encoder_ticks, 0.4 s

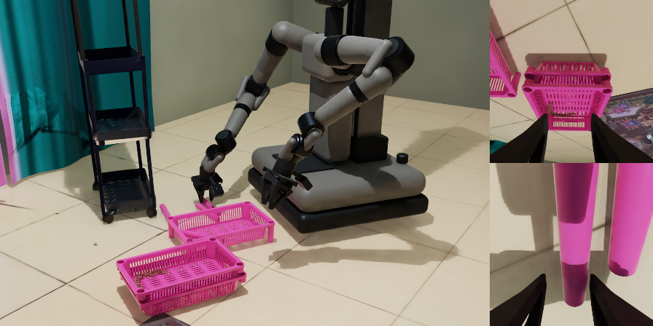R joints -19 38 -58 -92 -49 40 -63, 376 -202 19, 1 -18 -98, 99 10 -1, 37. L joints -18 101 -49 -135 -82 -13 -31, 343 312 214, 44 6 -89, -13 99 0, 37. Camera 938 1688 881, -33 -88 -34, -93 36 0
1837,2481,1393,1002,1488,2502,1331,37,1839,3193,1494,515,1114,1898,1691,37

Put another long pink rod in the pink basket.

1839,2483,1396,1000,1489,2498,1334,0,1839,3193,1494,515,1114,1898,1691,38
